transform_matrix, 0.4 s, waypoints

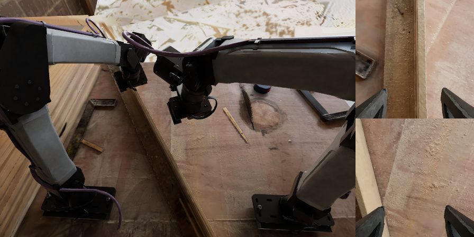R 231 -6 150, 23 9 -97, 37 -93 1, 58. L 417 222 110, 47 30 -83, 51 -86 -2, 52. Camera -82 -1 571, 59 4 -81, 5 -100 -2
right matrix: 0.899 0.372 0.231 0.231 0.362 -0.928 0.087 -0.006 0.247 0.006 -0.969 0.150; gripper: 0.058
left matrix: 0.715 0.514 0.474 0.417 0.418 -0.858 0.300 0.222 0.561 -0.017 -0.828 0.110; gripper: 0.052

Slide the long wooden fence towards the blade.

right matrix: 0.835 0.510 0.208 0.178 0.496 -0.860 0.116 0.074 0.238 0.006 -0.971 0.112; gripper: 0.053
left matrix: 0.714 0.515 0.475 0.417 0.417 -0.857 0.302 0.222 0.562 -0.017 -0.827 0.110; gripper: 0.051
